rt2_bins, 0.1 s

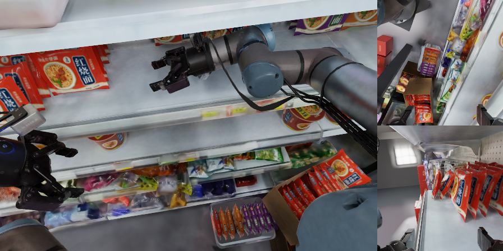R 499 146 99, -14 94 -31, 99 12 -8, 87. L 215 255 102, 22 -44 -87, 89 45 0, 87. Camera 73 1 511, 54 7 -84, 6 -100 -4

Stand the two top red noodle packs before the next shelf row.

0 128 128 128 128 128 128 1 128 128 128 128 128 128 0
